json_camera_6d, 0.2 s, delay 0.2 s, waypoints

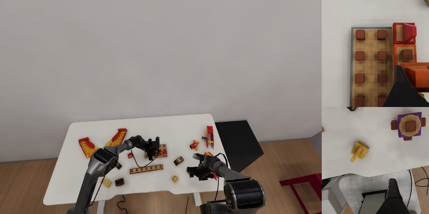R 196 397 872, -18 64 75, 96 29 -1, 47. L -30 313 1048, 51 52 69, 8 77 -63, 31. Camera 1073, -1 -63 -77
{"right": {"position": [0.196, 0.397, 0.872], "rotation": [0.220, -0.712, 0.667, 0.958, 0.286, -0.011], "gripper": 0.047}, "left": {"position": [-0.030, 0.313, 1.048], "rotation": [0.859, -0.373, -0.351, 0.076, 0.770, -0.633], "gripper": 0.031}}

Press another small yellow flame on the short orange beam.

{"right": {"position": [0.194, 0.397, 0.872], "rotation": [-0.137, -0.770, 0.623, 0.986, -0.046, 0.161], "gripper": 0.048}, "left": {"position": [-0.031, 0.312, 1.049], "rotation": [0.859, -0.372, -0.352, 0.075, 0.770, -0.633], "gripper": 0.000}}
